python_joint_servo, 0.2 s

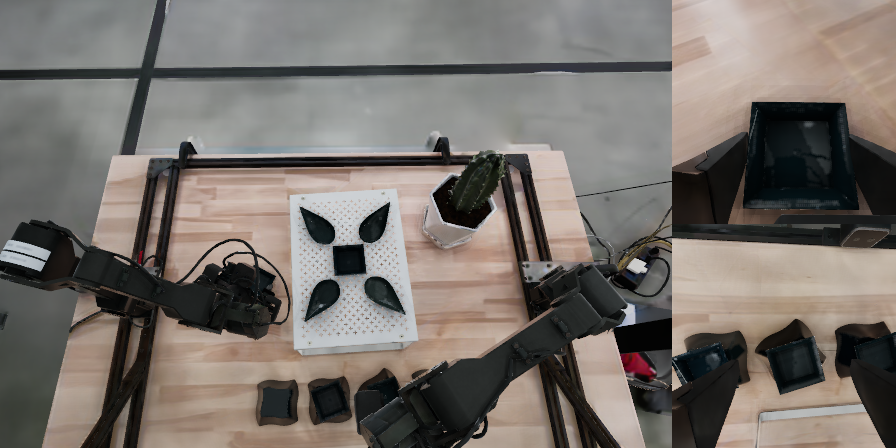R joints 30 117 108 -73 -7 -61, -230 -98 150, -17 8 -98, -2 100 8, 72. L joints -12 91 31 -19 -38 -70, 47 196 14, 56 -31 -77, -47 -88 1, 60. Camera -191 22 914, 39 -1 -92, -2 -100 0
right.servo_j([0.530, 2.044, 1.888, -1.268, -0.115, -1.060])
right.gripper.move(0.072)
left.servo_j([-0.212, 1.590, 0.548, -0.329, -0.657, -1.225])
left.gripper.move(0.060)

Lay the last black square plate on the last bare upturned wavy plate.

right.gripper.move(0.073)
left.servo_j([-0.212, 1.588, 0.546, -0.328, -0.657, -1.225])
left.gripper.move(0.018)
